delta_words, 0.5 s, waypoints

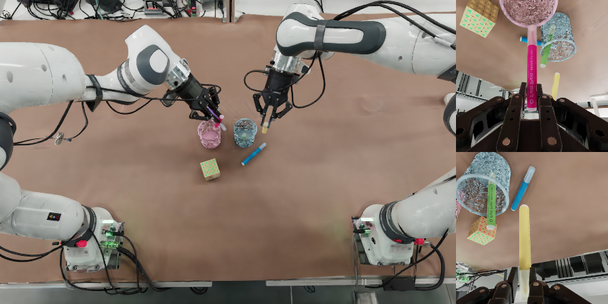R 122 807 401, -23 70 -67, 95 1 -32, 15. L -38 810 424, 62 71 -35, 48 1 88, 14. Camera 1038, -1 94 35, 100 1 0

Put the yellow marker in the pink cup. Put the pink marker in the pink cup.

R right 2 down 1 near 1 tipaway 0 close 15 L left 9 down 38 away 7 tipaway 0 close 14
